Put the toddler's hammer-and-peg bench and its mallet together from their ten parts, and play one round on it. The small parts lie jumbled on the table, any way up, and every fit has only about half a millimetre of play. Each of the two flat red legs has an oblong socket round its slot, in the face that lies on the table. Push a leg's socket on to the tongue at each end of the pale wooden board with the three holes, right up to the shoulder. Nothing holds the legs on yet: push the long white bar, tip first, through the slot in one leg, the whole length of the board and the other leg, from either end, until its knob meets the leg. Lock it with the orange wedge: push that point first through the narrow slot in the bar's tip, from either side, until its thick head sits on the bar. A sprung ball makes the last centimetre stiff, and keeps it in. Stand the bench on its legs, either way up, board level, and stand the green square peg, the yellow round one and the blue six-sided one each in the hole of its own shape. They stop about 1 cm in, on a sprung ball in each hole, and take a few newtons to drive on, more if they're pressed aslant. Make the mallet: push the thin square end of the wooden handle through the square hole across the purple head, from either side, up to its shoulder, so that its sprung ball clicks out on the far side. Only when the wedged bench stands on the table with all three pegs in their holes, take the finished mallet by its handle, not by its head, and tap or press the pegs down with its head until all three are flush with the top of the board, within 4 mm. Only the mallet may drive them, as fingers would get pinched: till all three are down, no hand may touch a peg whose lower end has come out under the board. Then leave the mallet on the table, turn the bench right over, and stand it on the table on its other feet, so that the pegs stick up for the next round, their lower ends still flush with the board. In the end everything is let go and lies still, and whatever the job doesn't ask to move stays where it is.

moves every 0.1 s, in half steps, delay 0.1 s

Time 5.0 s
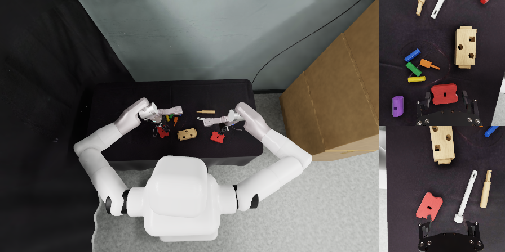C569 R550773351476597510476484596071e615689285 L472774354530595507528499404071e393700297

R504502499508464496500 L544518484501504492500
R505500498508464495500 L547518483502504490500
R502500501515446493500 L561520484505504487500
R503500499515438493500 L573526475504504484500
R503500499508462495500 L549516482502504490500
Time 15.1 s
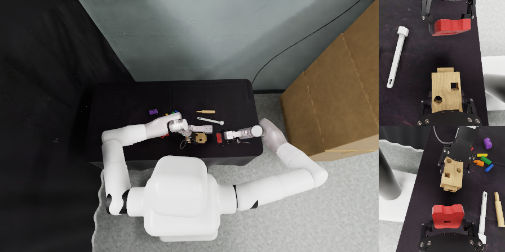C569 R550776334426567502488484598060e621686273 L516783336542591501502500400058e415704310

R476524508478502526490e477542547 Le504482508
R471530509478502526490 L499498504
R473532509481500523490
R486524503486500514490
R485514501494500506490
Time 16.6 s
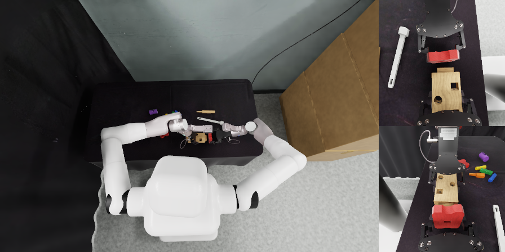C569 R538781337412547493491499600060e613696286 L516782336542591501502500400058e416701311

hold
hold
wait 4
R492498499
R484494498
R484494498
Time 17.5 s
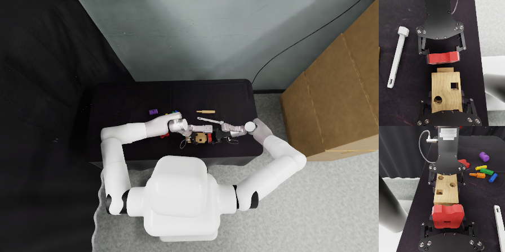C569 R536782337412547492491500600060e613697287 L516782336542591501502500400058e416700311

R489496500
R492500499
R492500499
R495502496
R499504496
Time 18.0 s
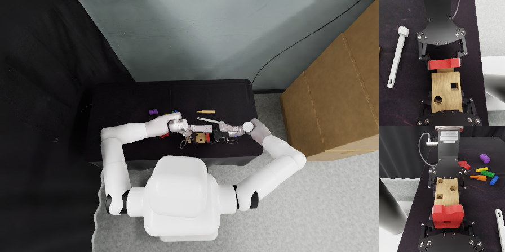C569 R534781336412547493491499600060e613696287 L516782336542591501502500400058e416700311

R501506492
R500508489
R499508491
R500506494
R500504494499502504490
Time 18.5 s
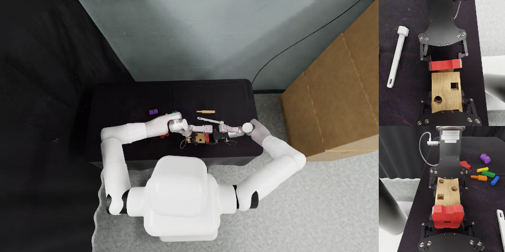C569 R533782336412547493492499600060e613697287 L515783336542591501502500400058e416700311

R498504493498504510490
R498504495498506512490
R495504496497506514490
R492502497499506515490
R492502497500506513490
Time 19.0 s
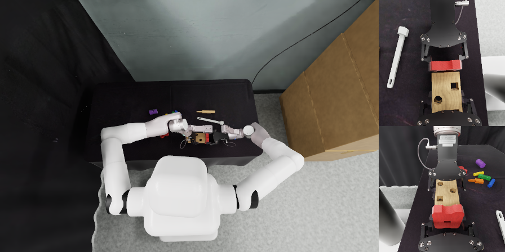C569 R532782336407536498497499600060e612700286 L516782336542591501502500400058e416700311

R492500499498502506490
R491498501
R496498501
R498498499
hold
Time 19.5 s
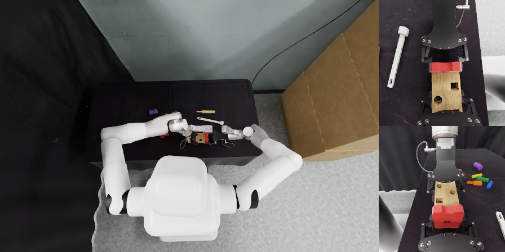C569 R531782336406534499498500600060e612701286 L515782337542591501502500400058e416700311

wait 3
L500500500500500500514
L500500500500500500514
L500500500500500500512
hold
hold
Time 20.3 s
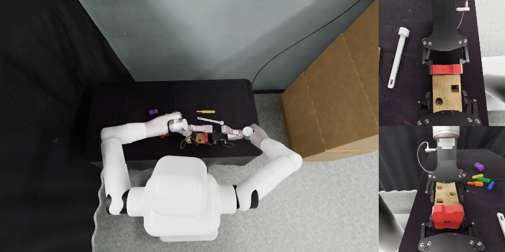C569 R530782335406534498498500600060e611701287 L516782337542591501502500400070e415699311

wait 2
L492464499
L485424499
L470424513511512506500
L455448520517524511500
L444476518520528516500
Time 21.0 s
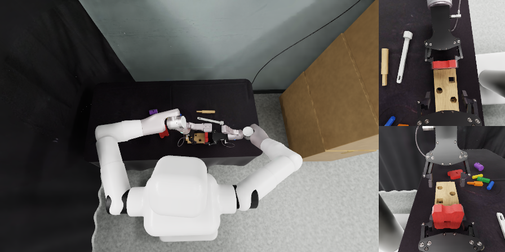C569 R531782336406534498498500600059e611701287 L510770337538592502493505400070e412691312

L441490521520528516500
L443500517517530517500
L442502519517530517500
L443502517517530519500
L443504517515530518500
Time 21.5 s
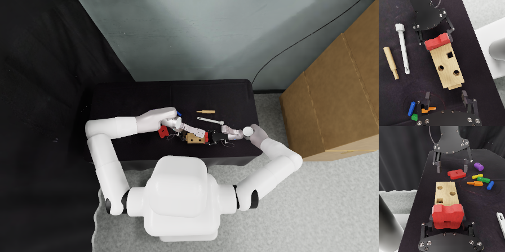C569 R531782336406534498498500600059e611701287 L496770342526596509465518408070e409677311

L445508516515530518500
L443512517514530520500
L441514515512532519500
L443514516510532519500
L444518514510530520500
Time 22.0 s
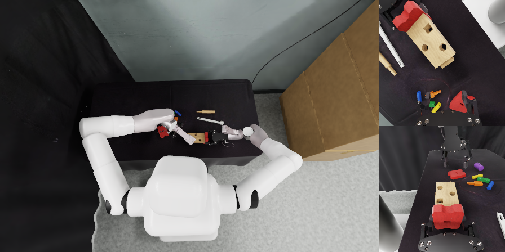C569 R531782336406534498498500600059e611701287 L483773346514598515437520425070e409669310

L443520516510530520500
L444524514507532522500
L444526514507532522500
L448526515507528522500e494512500
L455524511505524517500e487522500
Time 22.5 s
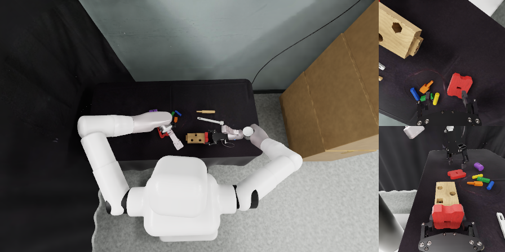C569 R531782336406534498498500600059e611701287 L469778350500598522416511448070e410666310

L466522505500518511500
L470518506500514511500
L475516506501510509500
L482512504501510509500e488526498
L486512503502508507500e482530498
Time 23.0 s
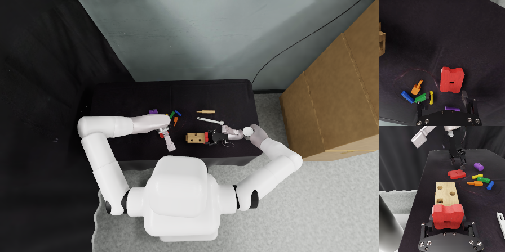C569 R531782336406534498498500600059e611701287 L462782352493597524409504460070e409669310

L492514499499506502500
L487512500499506504500
L486510503500506506500
L489508502501506504500e489522496
L494506500e487522495
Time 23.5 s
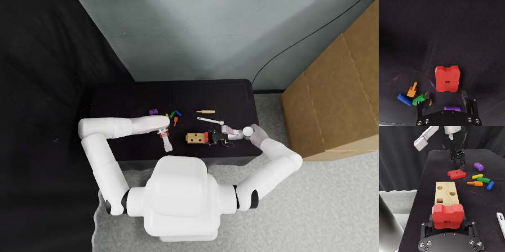C569 R531782336406534498498500600059e611701287 L459784353491596525406500465070e407672309

L497506497
hold
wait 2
L498522499
L496546499
L495552496
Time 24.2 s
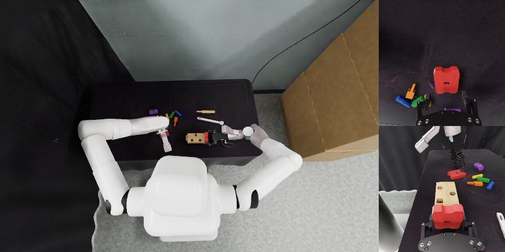C569 R531782336406534498498500600059e611701287 L459788353492597525406501465070e406676309

L498544495e499542502
L499530497e496538499
L499524496
L500512500
L502506501
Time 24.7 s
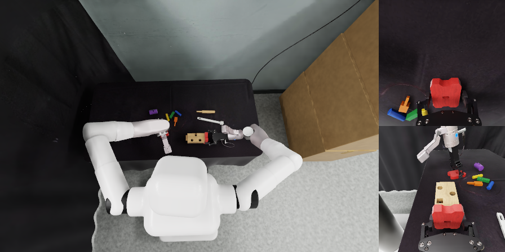C569 R531782336406534498498500600059e611701287 L458796353491597524407501465070e406683310

L503502499500500500460
L503502499500500500460e496510499
L503500499500500500460e496510499
L501500498500500500460
L498500499500500500460
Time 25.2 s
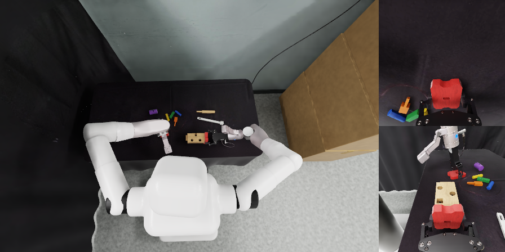C569 R531782336406534498498500600059e611701287 L459796353492597524406501465060e406683309

L498486499
L498470499
L501444503
L502428505
L504450508
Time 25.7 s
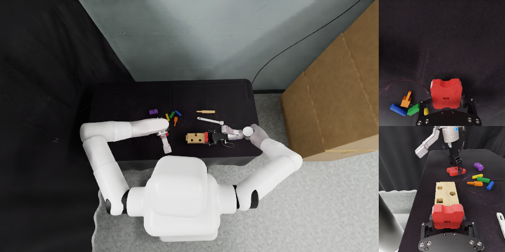C569 R531782336406534498498500600059e611701287 L458787352491597523407500464060e404680308

L502480507
hold
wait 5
L508500495498492489490
L519498490496484475490
L520500490495480468490
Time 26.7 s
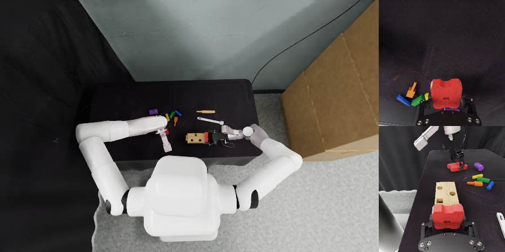C569 R531782336406534498498500600059e611701287 L460784352499597523409508460060e400679306

L519500490495478468490
L517500487494478470490
L520500486491478471490
L519500488489478471490
L519500490489480471490
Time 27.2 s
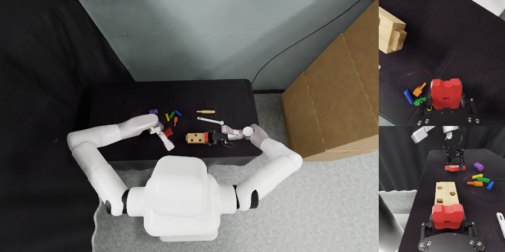C569 R531782336406534498498500600059e611701287 L466784348522596518423528442060e392683299

L516500491489480471490
L519500490487480472490
L519500490485480471490
L519500490485480471490
L516500491484480473490
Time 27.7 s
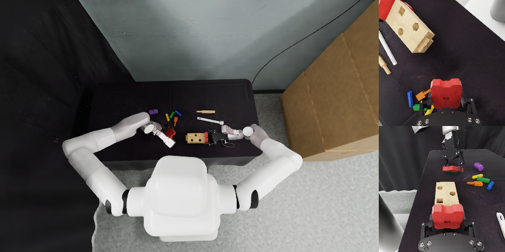C569 R531782336406534498498500600059e611701287 L472783346544589512444538427060e386688294

L517500489482482474490
L518500492482482474490
L518502492482482474490
L517502489480484474490
L516502491477484475490
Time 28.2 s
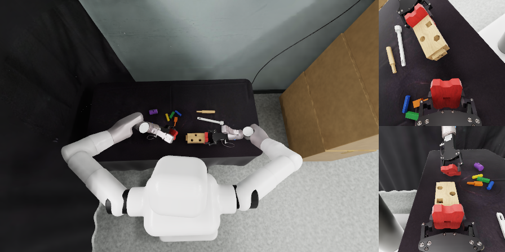C569 R531782336406534498498500600059e611701287 L477782342563578506465535413060e384694290

L515502493477484475490
L516502491477486475490e500532489
L517502487477486477490
L519502488475486476490
L519502488474490478490
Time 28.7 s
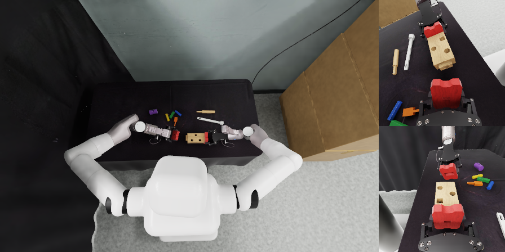C569 R531782336406534498498500600059e611701287 L482781340579562500483521404060e385700289

L519502490474490478490
L520502490472490477490
L519504488472492477490
L524504492482496485490
L525504496491498495490
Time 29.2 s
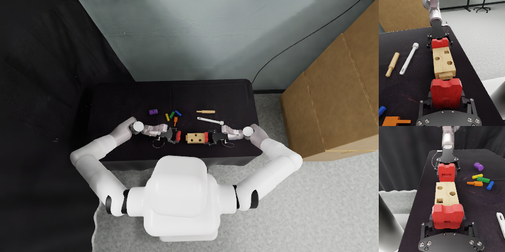C569 R531782336406534498498500600059e611701287 L487781337589545494492502400060e387706289

L524500498
L519500500499500497490
L518500498497500497490
L517502500
L517502500496498499490
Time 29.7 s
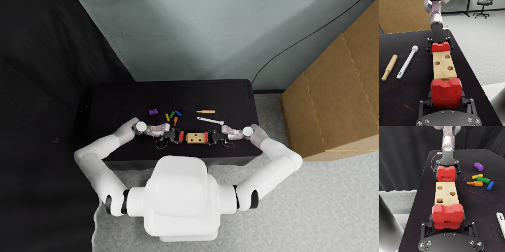C569 R531782336406534498498500600059e611701287 L491781337590543493492500400060e389707291

L515500499
L509500499
L504500499
hold
hold
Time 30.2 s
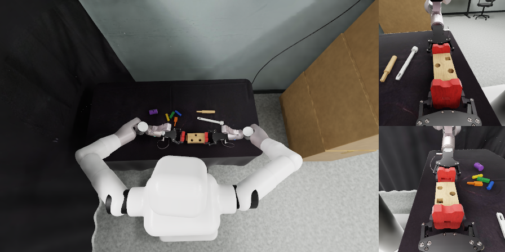C569 R531782336406534498498500600059e611701287 L493781337590543493493499400060e390708291

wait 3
L507504498501500498490
L513508498503500497490
L514508497
L511504498
L509502499
L507502498
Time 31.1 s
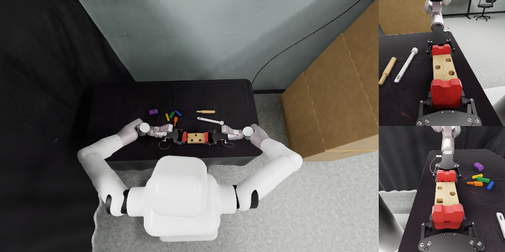C569 R531782336406534498498500600059e611701286 L496782337591542494493500400060e391710292

L502504494
L499506491
L500506489
L498508489
L498506489
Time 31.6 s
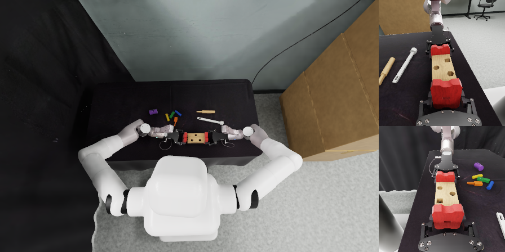C569 R531782336406534498498500600060e611701286 L497783336591542495494500400060e392710292

L498506489
L500506489499500497490
L502506490498498493490
L503504492498496489490
L504504495500494487490
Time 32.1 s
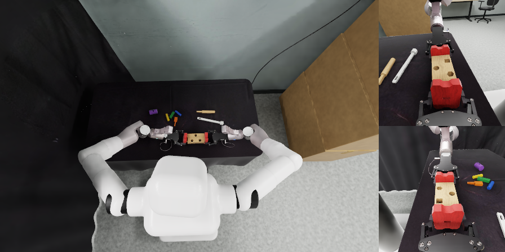C569 R531782336406534498498500600060e611701286 L497783335593537496496500400060e392712290

L505504498500494487490
L507502498498494487490
L508500501498494487490
L509500503501494485490
L506500502501498492490
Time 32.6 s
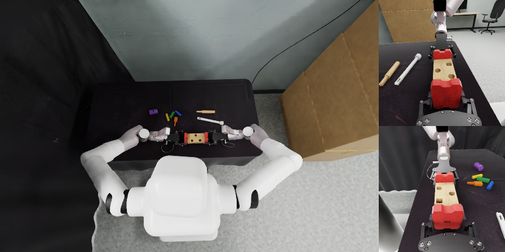C569 R531782336406534498498500600060e611701286 L498783336597526502502501400060e393716289

hold
hold
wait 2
L504500499501498498490
L506500500499496496490
L506500500
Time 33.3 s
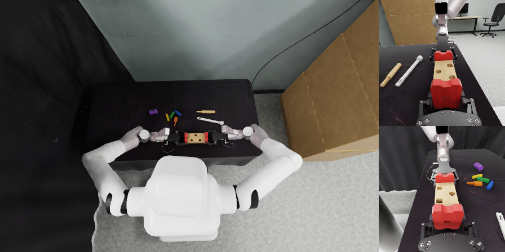C569 R531782336406534498498500600060e611701287 L499784336597524503503500400060e393717289

L504500499
R501508498 L504506499500500500490
R499514497501500496490 L504510499501502503490
R499518497 L503512499
R499516496499502496490 L503512499501502504490
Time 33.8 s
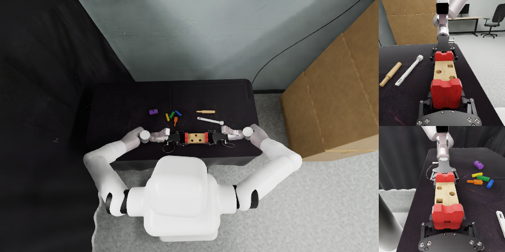C569 R531784336407536499498499600060e611702287 L500785336597524503503501400060e394718289

R499514497 L505510498
R499512496 L505508498
R498512499 L503508499
R499510497 L501506498
R499504497 L501504498
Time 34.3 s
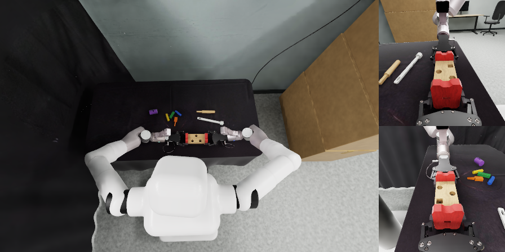C569 R531786336407537499499499600060e611702287 L500787336597526503503501400060e395719289

hold
hold
hold
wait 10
R499502497500500500514
R499502497500500500512
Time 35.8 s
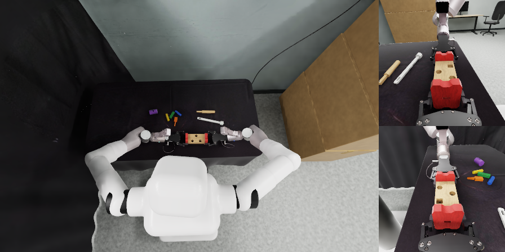C569 R531786336407537500499499600060e611702287 L500787336597526503502501400060e396719289

R501502498500498500510
hold
hold
hold
hold
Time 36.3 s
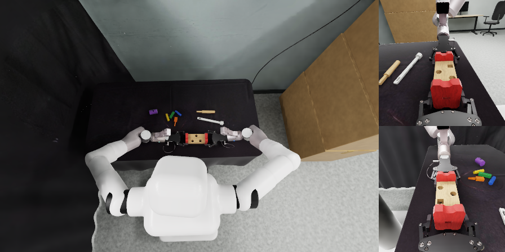C569 R531787335407537499498499600070e611701286 L500787336597525503502501400060e396719289

R534478506499502497500
R567458509499502496500
R572468537500508483500
R554488556499512474500
R534492548499508478500
R535494549499508478471
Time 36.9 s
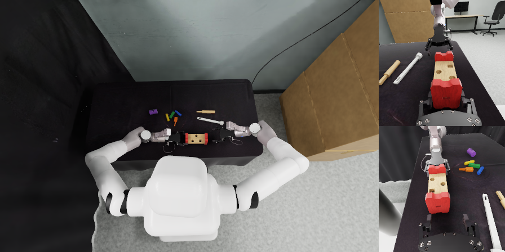C569 R545782343413550503505501600070e615695284 L500787336597525503502501400060e396719289

R542498554499510474471
R535496549499510478481
R537498550499512478495
R540500548498512476500
R534496546499510478500
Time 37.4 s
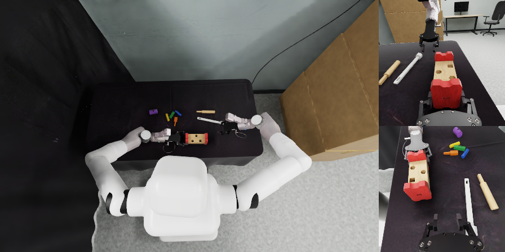C569 R555782355427567510515502599041e615691285 L500787336597525503502501400060e396719289

R518496528500504489500
R515498523501504492500
R517502523500506489500
R516500525500506487500
R514500520500504489500
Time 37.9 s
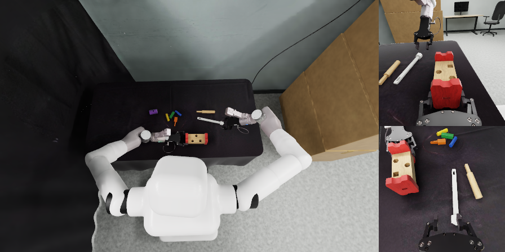C569 R560782361435575513520501598041e614690287 L500787336597525503502501400060e396719289

R512498515500502494500e499506502
R510500514500502494500e500506500
R510500514
R510498514499502496500
R510498512500504494500
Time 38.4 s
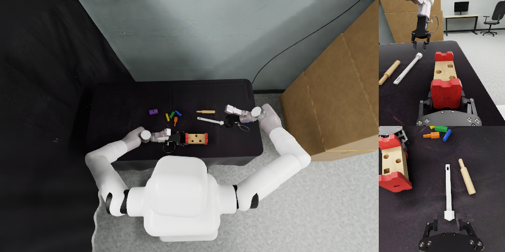C569 R562783365439578514522500597041e613690288 L500787336597525503502501400060e396719289

R504498508
R499498504
hold
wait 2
R497522503
R492546505
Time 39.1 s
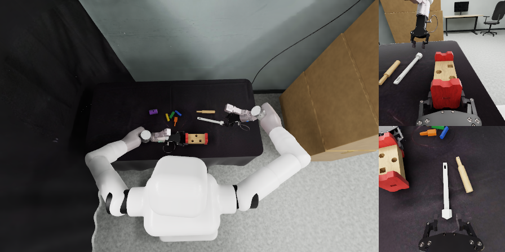C569 R563783366441579515524499597041e612691289 L500787336597525503502501400060e396719289

R489554500
R490548498
R494534500
R496526499
R498514499
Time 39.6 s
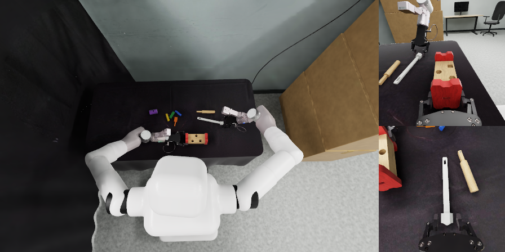C569 R561793367441579515523499597041e609695292 L500787336597525503502501400060e396719289

R499508497
R500504500500500500460
R500502500500500500460
R500502500500500500471
R501502498500500500476
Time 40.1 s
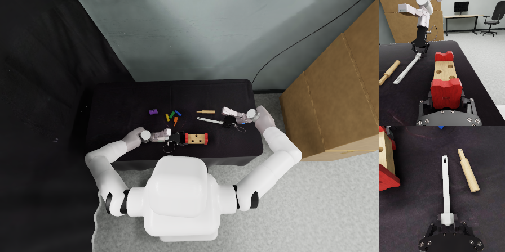C569 R560794367441579515523499597025e609695292 L500787336597525503502501400060e396719289

R501502498500500500475
R501502498500500500475
R501486498
R501472498
R499444502
R499426504
R497448508
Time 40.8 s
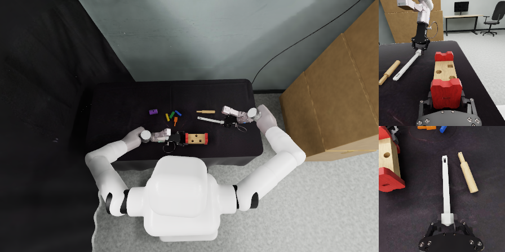C569 R561786366441580514524500597025e611692291 L500787336597525503502501400060e396719289

R498478506
R500496500
R501496503
R501496503
R501496503
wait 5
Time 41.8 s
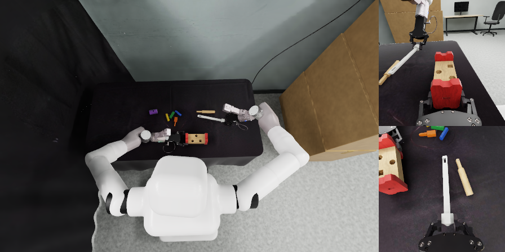C569 R560783367441579515523499597025e613689288 L500787336597525503503501400060e396719289

R518486481499494497490
R536474460499488497490
R545466452499486497490
R527480467499490497490
R527488467501490498490
R537494450499486497490
